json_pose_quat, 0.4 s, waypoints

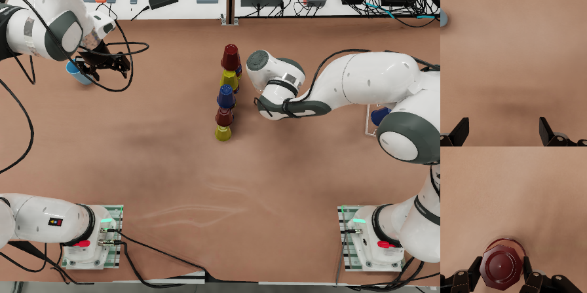R 493 -183 63, 13 -32 -94, -94 -35 -1, 56. L 454 397 299, -1 1 -100, 10 -100 -1, 88. Camera -52 24 1048, 33 2 -94, 0 -100 -2
{"right": {"position": [0.493, -0.183, 0.063], "rotation": [0.097, 0.809, -0.561, 0.147], "gripper": 0.056}, "left": {"position": [0.454, 0.397, 0.299], "rotation": [0.003, -0.999, -0.049, 0.003], "gripper": 0.088}}

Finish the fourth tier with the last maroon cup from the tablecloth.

{"right": {"position": [0.483, -0.142, 0.242], "rotation": [0.071, 0.896, -0.412, 0.146], "gripper": 0.016}, "left": {"rotation": [0.003, -0.999, -0.049, 0.002]}}
